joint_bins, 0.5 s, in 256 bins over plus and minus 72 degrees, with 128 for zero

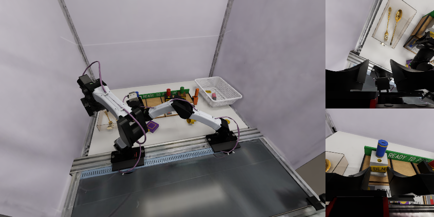R joints 68 157 123 27 69 -8, 380 219 93, 100 -1 -4, 0 -97 23, 53. L joints 37 56 66 -66 6 7, 175 422 227, 51 27 -81, 47 -88 0, 70. Camera -432 176 756, 72 -14 -68, -19 -98 0

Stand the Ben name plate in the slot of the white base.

128 129 130 127 128 130 36 128 128 128 128 128 128 201
